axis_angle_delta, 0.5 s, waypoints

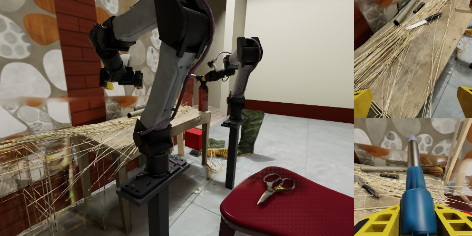R 261 -450 227, 93 22 -29, 23 -97 0, 30. L 275 191 222, 45 -66 -61, -82 -57 1, 94. Camera -296 668 288, 55 -80 -25, -82 -57 0

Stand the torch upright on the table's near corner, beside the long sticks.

right position: -0.1 0.5 -1.6; rotation: 0.30 -0.57 0.76 2.3; gripper: 0.0
left position: 0.0 0.0 0.0; gripper: 9.4
